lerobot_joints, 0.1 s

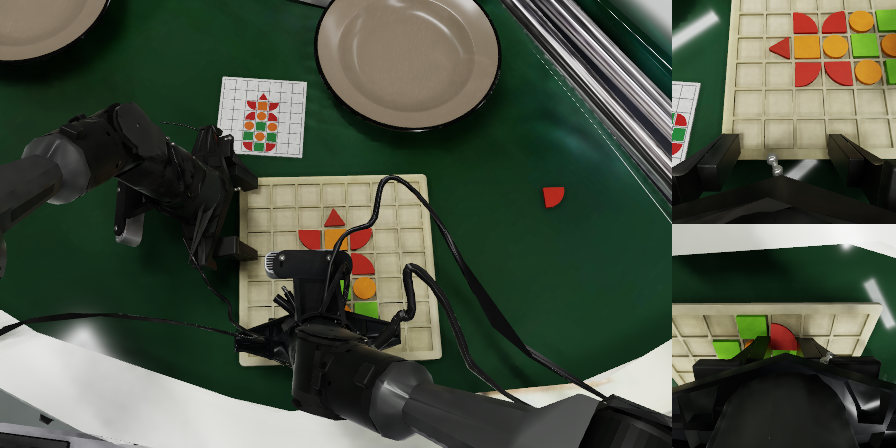R joints 66 107 -56 -30 35 81, 205 3 23, 37 6 -93, -17 99 0, 24. L joints -16 110 -57 -47 39 -79, 319 99 21, 10 -50 -86, -99 -16 -2, 75. Camera -7 -1 865, 37 0 -93, 12 -99 5
{"right_j1.pos": 65.8, "right_j2.pos": 107.2, "right_j3.pos": -56.3, "right_j4.pos": -30.2, "right_j5.pos": 35.1, "right_j6.pos": 80.9, "right_grip.pos": 28, "left_j1.pos": -16.0, "left_j2.pos": 110.0, "left_j3.pos": -56.9, "left_j4.pos": -47.4, "left_j5.pos": 39.4, "left_j6.pos": -78.7, "left_grip.pos": 90}

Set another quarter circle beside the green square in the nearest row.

{"right_j1.pos": 66.5, "right_j2.pos": 106.9, "right_j3.pos": -53.8, "right_j4.pos": -30.0, "right_j5.pos": 35.4, "right_j6.pos": 81.3, "right_grip.pos": 13, "left_j1.pos": -15.9, "left_j2.pos": 112.4, "left_j3.pos": -56.5, "left_j4.pos": -46.9, "left_j5.pos": 39.4, "left_j6.pos": -79.5, "left_grip.pos": 90}
